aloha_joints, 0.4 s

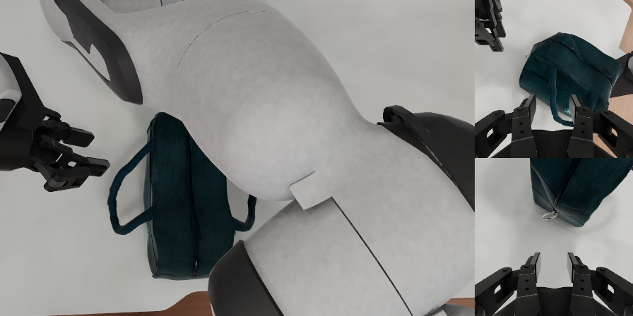R joints 46 28 -18 -104 20 116 122, 488 73 127, -29 3 -96, -49 86 17, 34. L joints -5 -29 9 -162 -40 126 40, 338 158 224, 2 -59 -81, -83 -46 31, 42. Camera 142 -23 1010, 22 -1 -97, -5 -100 0
[-0.085, -0.502, 0.154, -2.833, -0.704, 2.194, 0.697, 0.50, 0.800, 0.497, -0.310, -1.817, 0.349, 2.019, 2.131, 0.40]

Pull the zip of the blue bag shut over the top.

[-0.078, -0.487, 0.159, -2.827, -0.696, 2.193, 0.702, 0.50, 0.816, 0.449, -0.332, -1.815, 0.300, 1.962, 2.166, 0.40]
